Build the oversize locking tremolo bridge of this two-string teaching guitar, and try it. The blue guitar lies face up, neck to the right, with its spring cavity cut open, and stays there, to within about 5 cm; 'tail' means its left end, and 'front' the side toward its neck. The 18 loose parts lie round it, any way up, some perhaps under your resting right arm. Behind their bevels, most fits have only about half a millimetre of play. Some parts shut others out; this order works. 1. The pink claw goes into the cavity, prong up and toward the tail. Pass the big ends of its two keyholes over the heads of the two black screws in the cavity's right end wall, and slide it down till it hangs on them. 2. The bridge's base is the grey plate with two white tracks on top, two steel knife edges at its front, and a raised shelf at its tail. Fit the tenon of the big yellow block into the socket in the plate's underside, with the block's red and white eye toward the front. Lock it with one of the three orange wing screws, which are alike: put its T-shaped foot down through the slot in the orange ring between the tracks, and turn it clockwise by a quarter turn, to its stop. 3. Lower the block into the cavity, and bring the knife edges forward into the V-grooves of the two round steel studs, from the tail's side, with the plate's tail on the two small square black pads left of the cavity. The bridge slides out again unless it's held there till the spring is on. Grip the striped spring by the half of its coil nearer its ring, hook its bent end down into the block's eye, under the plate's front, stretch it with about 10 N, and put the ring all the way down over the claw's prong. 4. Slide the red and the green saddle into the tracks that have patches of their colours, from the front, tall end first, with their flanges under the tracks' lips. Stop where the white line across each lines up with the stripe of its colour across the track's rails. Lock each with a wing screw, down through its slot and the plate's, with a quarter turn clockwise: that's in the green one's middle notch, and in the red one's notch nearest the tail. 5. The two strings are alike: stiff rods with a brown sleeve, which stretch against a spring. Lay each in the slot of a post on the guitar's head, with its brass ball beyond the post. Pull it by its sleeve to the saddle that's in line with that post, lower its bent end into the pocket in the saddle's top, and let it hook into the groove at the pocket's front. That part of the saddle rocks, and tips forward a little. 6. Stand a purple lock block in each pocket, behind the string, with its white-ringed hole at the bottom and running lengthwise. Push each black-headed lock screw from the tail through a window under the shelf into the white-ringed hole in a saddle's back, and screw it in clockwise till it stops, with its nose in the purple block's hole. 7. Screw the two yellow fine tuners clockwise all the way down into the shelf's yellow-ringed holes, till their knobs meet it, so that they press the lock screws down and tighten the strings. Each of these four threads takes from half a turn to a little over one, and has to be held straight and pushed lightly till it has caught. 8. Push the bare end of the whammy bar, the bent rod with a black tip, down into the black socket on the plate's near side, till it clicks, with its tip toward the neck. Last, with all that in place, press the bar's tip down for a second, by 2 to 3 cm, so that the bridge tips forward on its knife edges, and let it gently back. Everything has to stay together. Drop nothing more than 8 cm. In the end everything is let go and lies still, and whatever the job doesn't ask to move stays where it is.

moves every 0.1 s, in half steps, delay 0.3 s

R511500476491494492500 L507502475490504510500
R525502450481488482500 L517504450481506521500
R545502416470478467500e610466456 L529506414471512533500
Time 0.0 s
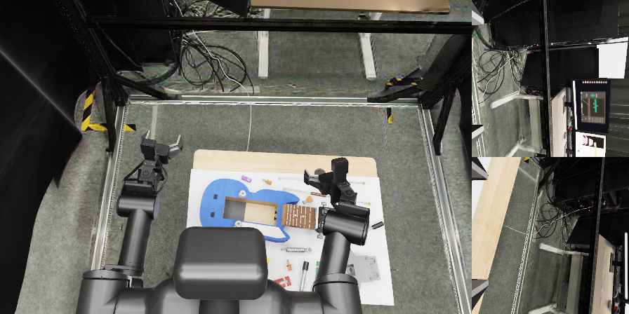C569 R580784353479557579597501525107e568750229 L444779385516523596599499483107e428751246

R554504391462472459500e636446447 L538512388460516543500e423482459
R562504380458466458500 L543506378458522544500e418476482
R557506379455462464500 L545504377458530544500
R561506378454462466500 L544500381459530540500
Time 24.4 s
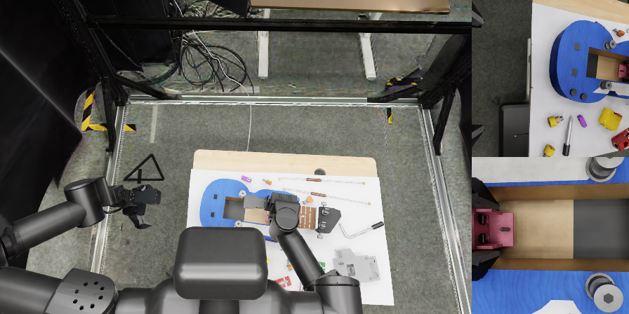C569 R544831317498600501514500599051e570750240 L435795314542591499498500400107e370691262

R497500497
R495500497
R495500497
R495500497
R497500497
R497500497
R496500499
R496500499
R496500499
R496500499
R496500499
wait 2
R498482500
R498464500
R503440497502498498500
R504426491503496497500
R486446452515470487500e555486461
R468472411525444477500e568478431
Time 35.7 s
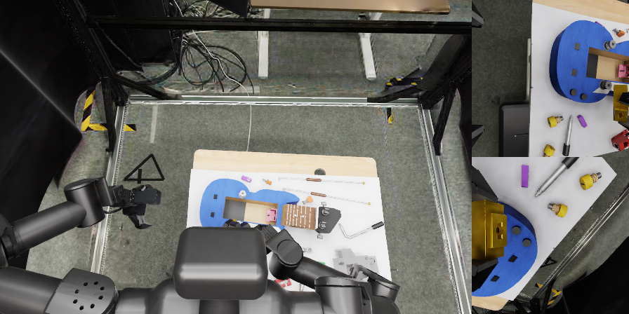C569 R501803295454586521458458580068e597738239 L435795314542591499498500400107e370691262

R492494537485516530490
R492498537484516529490
R488500536483514531490
R492506539484514529490
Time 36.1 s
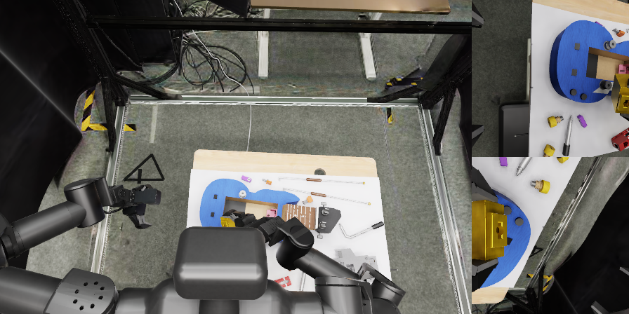C569 R498800303436574519480460589068e598738239 L435795314542591499498500400107e370691262

R490510539482514529490
R489514541481512531490
R489518543481512531490
R491522543480510528490
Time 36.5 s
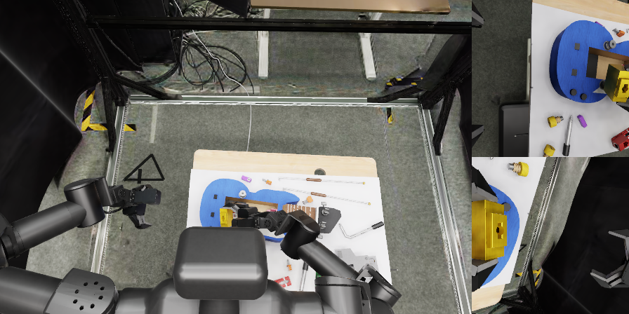C569 R496800310422560516497470595068e593741240 L435795314542591499498500400107e370691262

R488522538480508528490
R492514527488506516490
R493512523489504514490
R491508523488504518490
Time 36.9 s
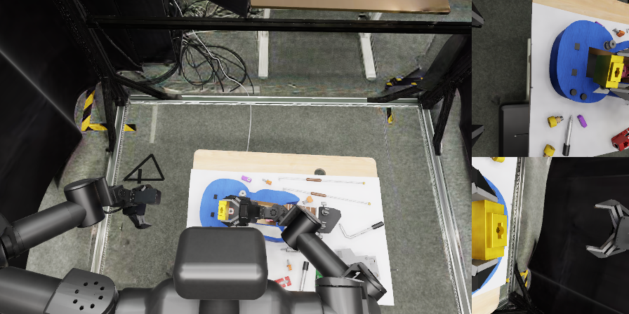C569 R493805317411544514509485599068e586744244 L435795314542591499498500400107e370691262

R493512525488504516490
R494506517494502511490
R497506514496502507490
R496508509496502507490
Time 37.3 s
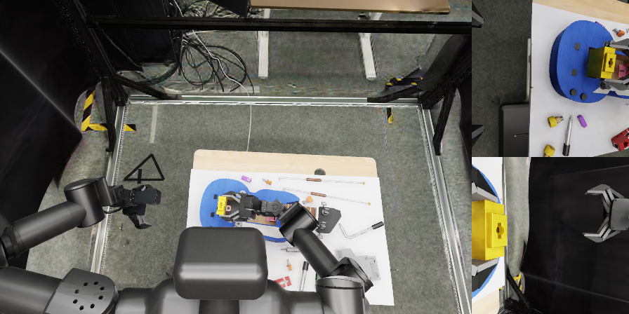C569 R492807321407535513512495599068e579746249 L435795314542591499498500400107e370691262

R496510509497502505490
R496508509497502505490
R496508509497502505490
R496504507
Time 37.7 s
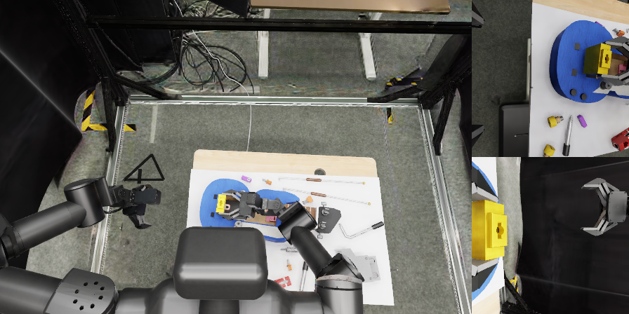C569 R492810322406531513514499599068e574747252 L435795314542591499498500400107e370691262

R497500505
R497496503
R498496502
R498496502
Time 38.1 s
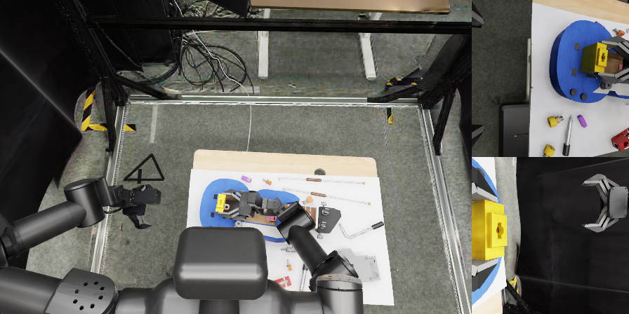C569 R492811323406530514515500599068e571747254 L435795314542591499498500400107e370691262

R498496502
R498496502
R498496502
R498496502
R498496502
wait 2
R500504500
R500510500500498500490
R500512498
R500510500
R498512498
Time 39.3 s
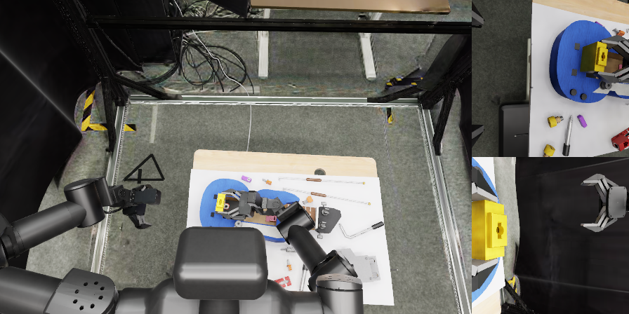C569 R491812324405529513514500599068e570747255 L435795314542591499498500400107e370691262

R498508498
R498504498
hold
hold
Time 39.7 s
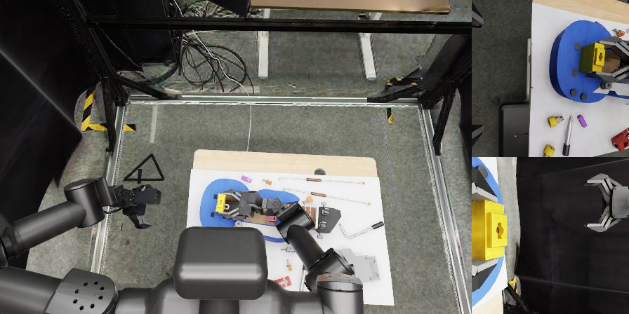C569 R491814324405529513514500599068e568747256 L435795314542591499498500400107e370691262

R500502498500498500514
R500502498500498500513
R500502500500500500510
hold
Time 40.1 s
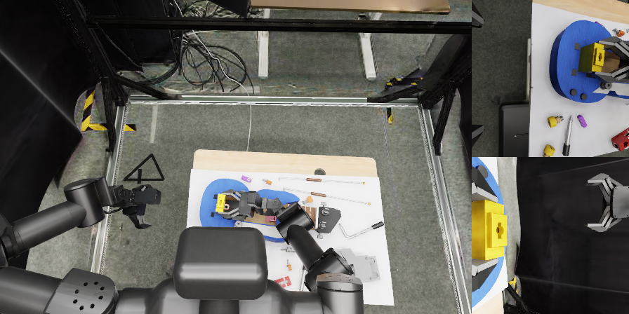C569 R491814323405529513513500599069e568747257 L435795314542591499498500400107e370691262

hold
hold
hold
hold
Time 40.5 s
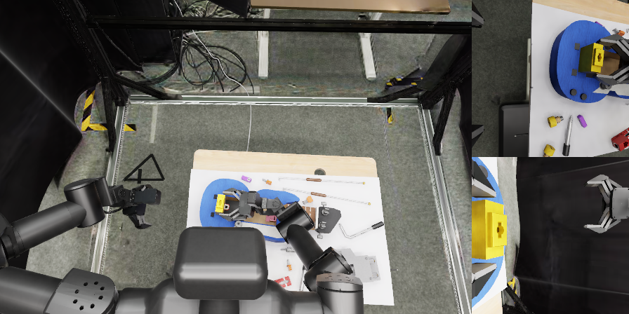C569 R491814324405529513513500599079e569747256 L435795314542591499498500400107e370691262

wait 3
R517496497
R536490495
R568484488495502497500
R586478480489504496500
R599476466468514489500
R566486469468512489500
R570480458460514487500
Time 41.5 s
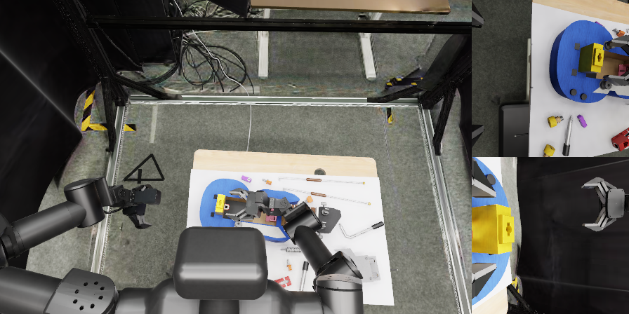C569 R500810323405530513514503599079e576746252 L435795314542591499498500400107e370691262

R594474453438526483500
R618468446433530477500
R615468443438534476500
R614470445438538476500
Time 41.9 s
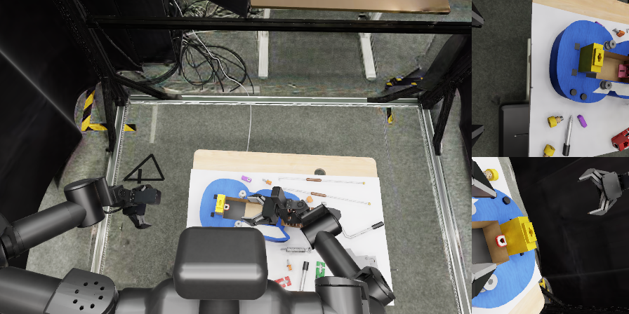C569 R520806315412545513532537587079e596738239 L435795314542591499498500400107e370691262

R616476445440542477517
R619482450444548474517
R619492450446552474522
R619496450448552477513
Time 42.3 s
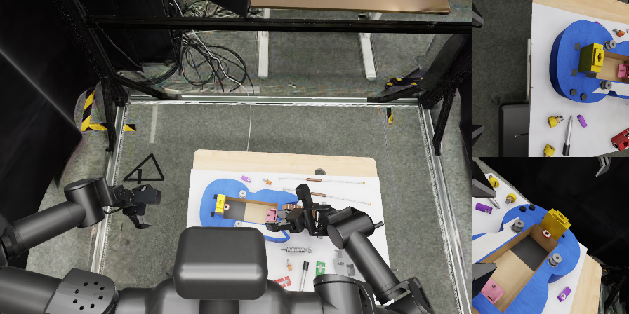C569 R543801304424565511561563548084e609728230 L435795314542591499498500400107e370691262

R616514453452558477508
R615528459458564477500
R615538451458568477500e514470454
R627544441454572474500e538442449
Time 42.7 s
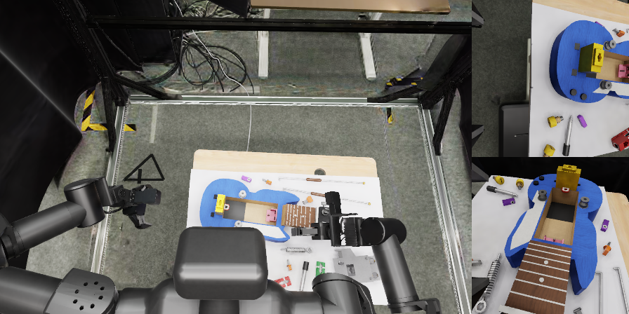C569 R564801294441580508580559502105e610726223 L435795314542591499498500400107e370691262

R633552424455570470500
R615546431465566472500
R610540438473568474500
R611538442475570474500
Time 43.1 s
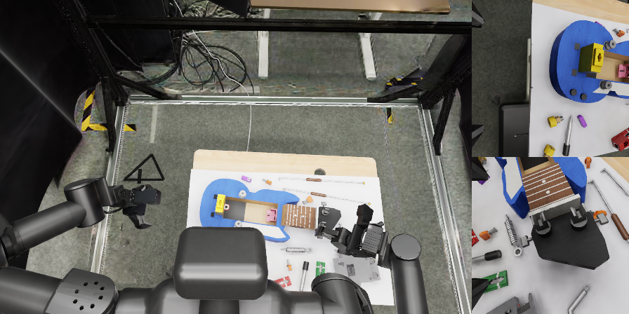C569 R592809285463593507574534442106e608724213 L435795314542591499498500400107e370691262

R609538442481572473500
R608536445486572470500
R583528454491558478500
R559520472495542485500
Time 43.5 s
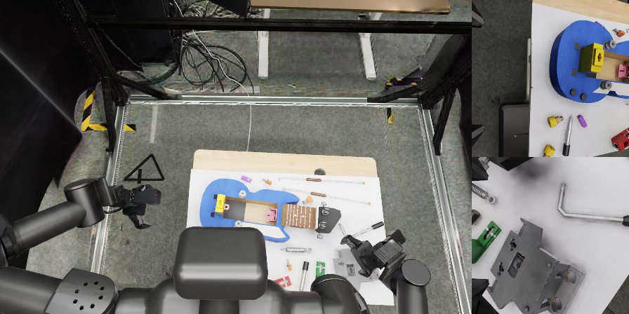C569 R612816275483598503544511411106e604724204 L435795314542591499498500400107e370691262

R532510486497520493500
R508500500
R503498503
R503498503
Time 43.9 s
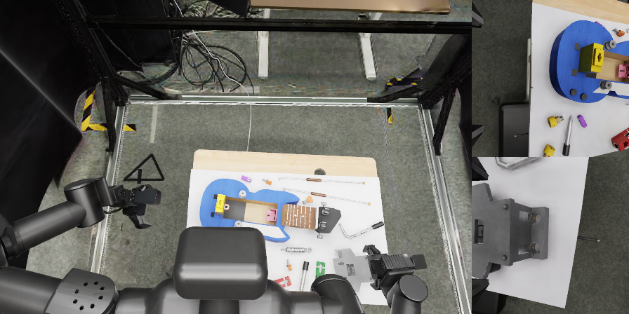C569 R628822266498600500509500400106e597727199 L435795314542591499498500400107e370691262

R503498503
R503498505
R503498505
R502498502
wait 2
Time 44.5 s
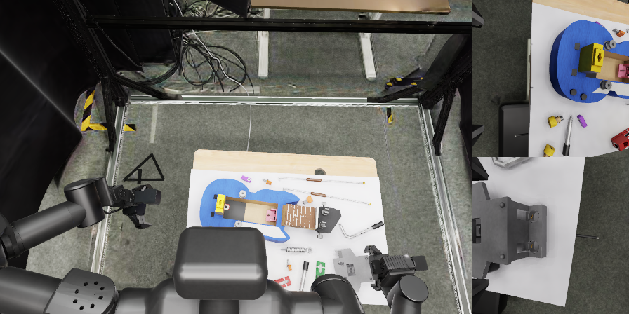C569 R628822266498600500508500400106e596728200 L435795314542591499498500400107e370691262

R500512500
R500526500498500498500
R498536500
R495536503
R498530502
R498522502
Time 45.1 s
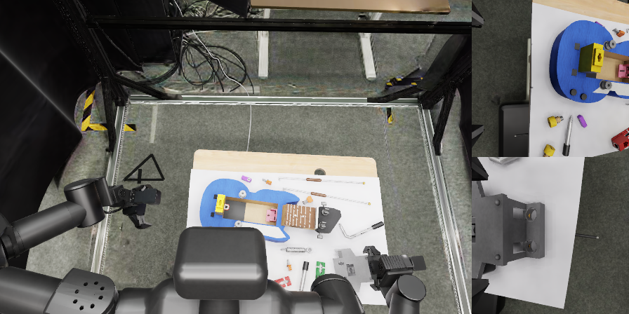C569 R629825266499600499509499400106e596728201 L435795314542591499498500400107e370691262

R500512500
R500510500
R502514500
R502514502
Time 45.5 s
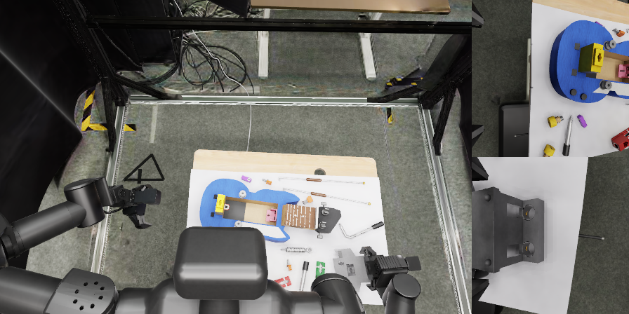C569 R628831266499600499509499400106e596730203 L435795314542591499498500400107e370691262

R500514502
R500514502
R500510502
R500504502500500498460
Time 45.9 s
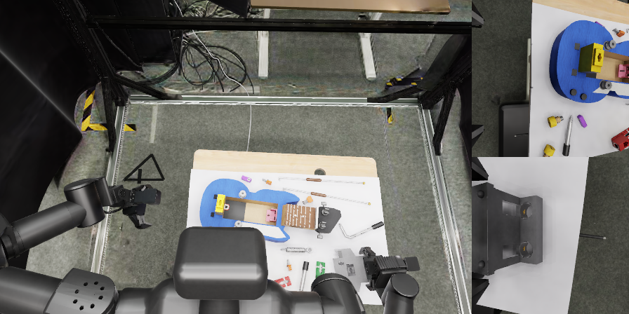C569 R628834266499600499508499400106e596731204 L435795314542591499498500400107e370691262

R502502502500500498460
R498500500500500500460
R498502500500500500460
R498502500500500500460
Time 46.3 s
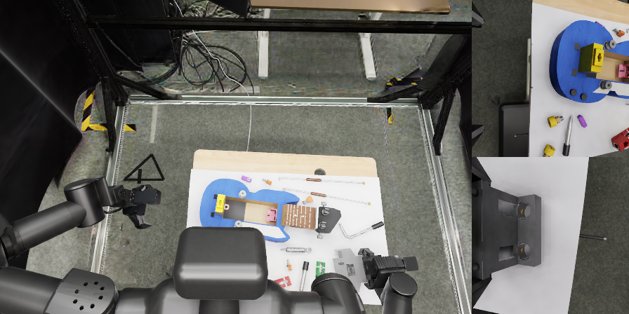C569 R628835266500600499508499400095e596732205 L435795314542591499498500400107e370691262

R498500500500500500460
hold
hold
hold
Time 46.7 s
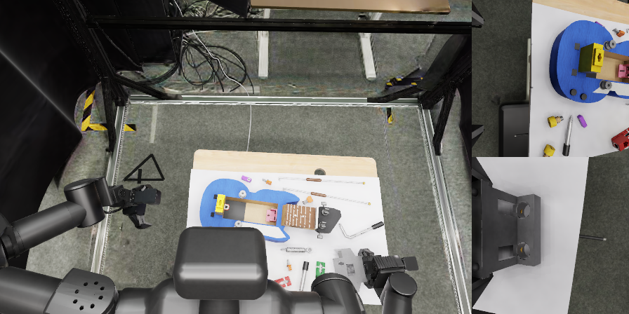C569 R628835266500600499508499400095e596731204 L435795314542591499498500400107e370691262

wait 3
R500486498
R500470500
R497450503504498501490 L524508503511512496500
R493436505505496503490 L547514508520526492500
R459436518519478508490 L583524504529542490500
R428444532534462511490 L605530508539554488500
R407450531538452514490 L614528502540560486500
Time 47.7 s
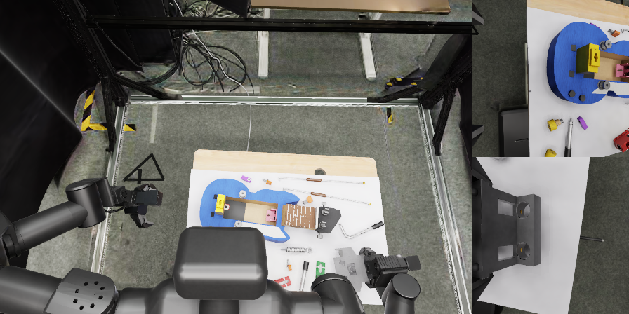C569 R627826267498600501510501400095e596728200 L440796315545589502488508401107e371693265

R405452531536448512490 L606524500539558488500
R403450534537446508490 L600516501541558490500
R403450534538446506490 L597510498541558492500
R401450534538444506490 L592500499542560493500e541532537
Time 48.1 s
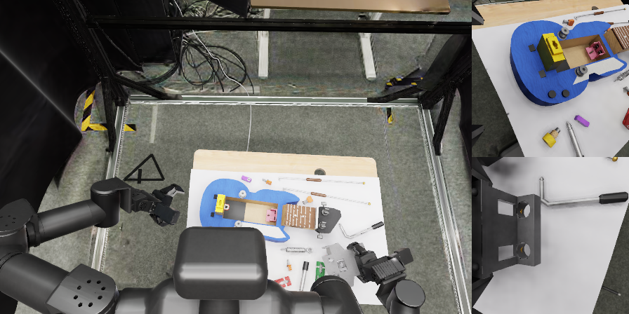C569 R608815275484595525540530413095e596723193 L462801318555583509452540422107e378700273

R399450533538442506490 L588492500542560493500e541526535
R395452531536440504490 L582486497541558492500
R395452531536440502490 L579482494542560495500
R396454529536440502490e517496514 L570470497542560493500
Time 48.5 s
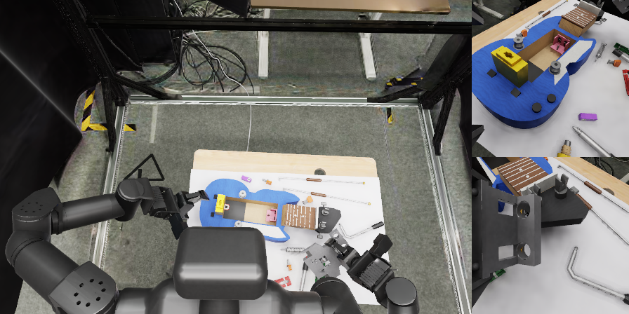C569 R590806282469586540565550443095e597719190 L478802318562578509431560460107e385705281

R396456527536440502490e524496522 L565464493541560492500
R396456529538440504490 L557458494541560492500
R398456527538438504490 L555450491541562492500
R402460520538438506490 L548442488539562490500
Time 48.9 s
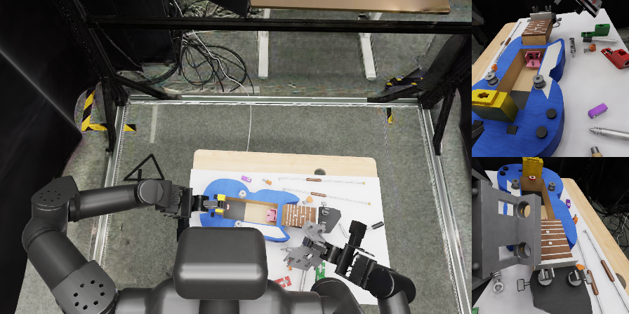C569 R567796288447573544580560497095e602717193 L495797316569572502429568520107e394706290

R404460520537440508490 L544434485539564488500e521472527
R406464517536442512490 L535428481538564486500e514468521
R408464517540442515490 L535420479535562481500
R415470516541444517490 L525416479533562478500
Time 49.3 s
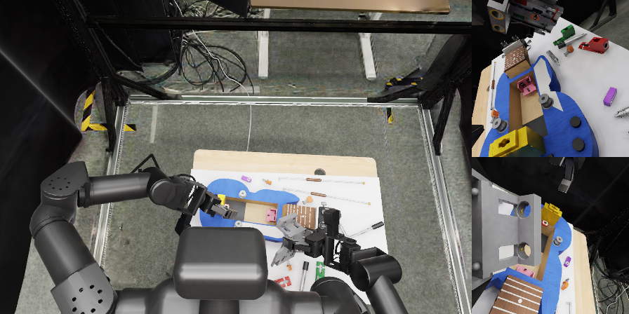C569 R547788293427559534567557548095e608717203 L505786312572568489455559567107e399700297

R417468517540446523490 L520412476532562476500
R435476515531460519490e475548548 L512426482525548481500
R452482514523472515490e472542533 L507444485517534485500
R476488509512486511490 L504470493510518492500
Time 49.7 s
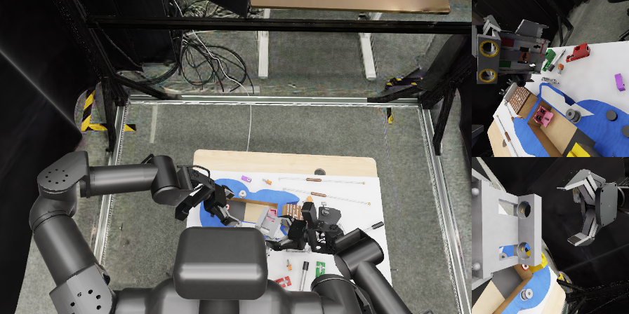C569 R528781294410541513532543584095e610722214 L511769306573561470502543590107e401694301

R494496509505498503490 L500490500
R499498504
hold
hold
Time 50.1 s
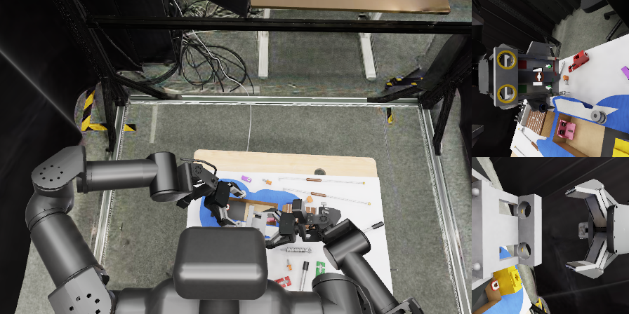C569 R522779296406534506519536591095e607728220 L512762304572559463518535592107e401690302

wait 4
L510510494
L519520490
L526526483
L526526483
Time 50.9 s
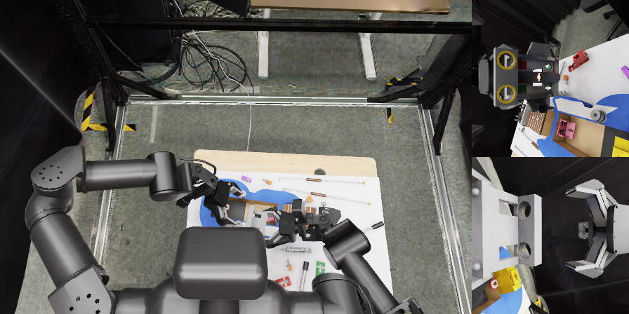C569 R522779296406533506519536592095e607728220 L512762305572559463518535592107e401690302

L522522484
L517520487
L510512492
L510510494
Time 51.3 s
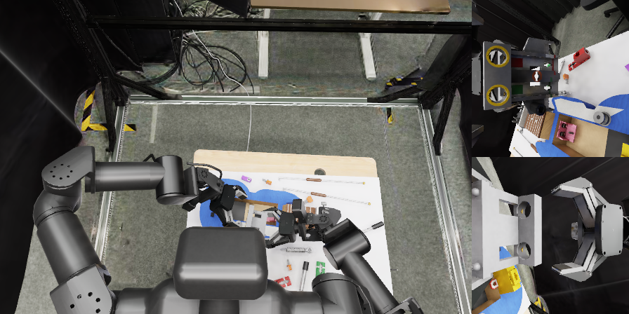C569 R522779296406533506519535592095e607728220 L517767302572559463518535592107e405693303

L511510494
L512512490
L512512492
L512512492
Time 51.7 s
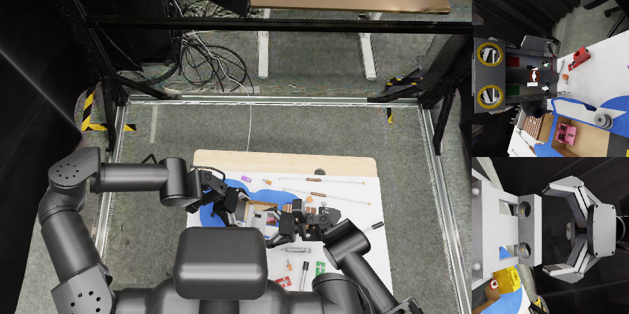C569 R522779296406533506519536592095e607728220 L519769301572559463518535592107e407695304

L510510494
L505506495498500500460
L503504497498500500460
L503502497500500500460
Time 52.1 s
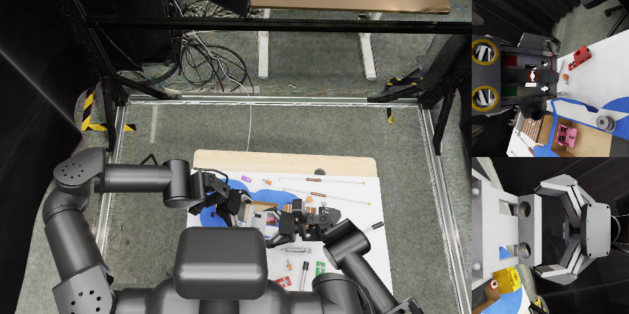C569 R522779296406533506519535592095e607728220 L521770300572559463519535592107e408696304

L503502497500500500460
L501502496500500500460
L501502496500500500460
hold
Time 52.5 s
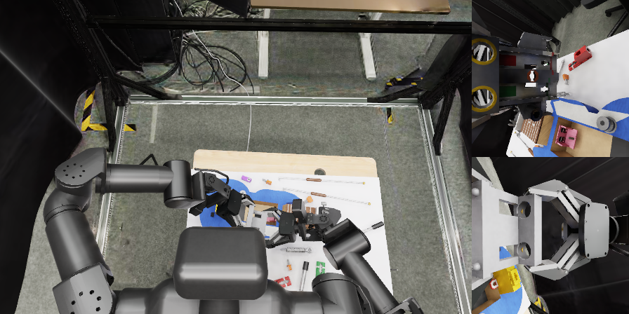C569 R522779296406533506519535592095e607728220 L521771300572559463518535592088e409696304

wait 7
R500500500498500500514
R500500500498500500513
R502500500500500500511
R504504501
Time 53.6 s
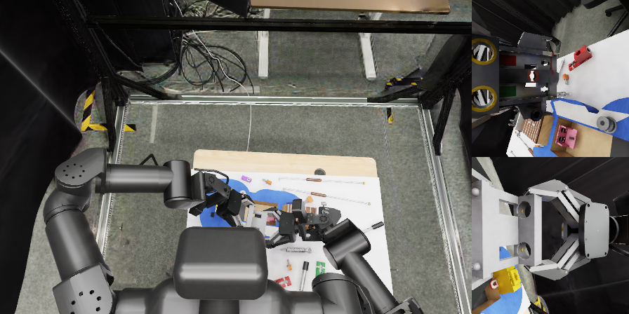C569 R522779296406533506519536591095e607728220 L521771300572559463518535592088e409696304

R504506501
R504506499
R502506498
R502506500
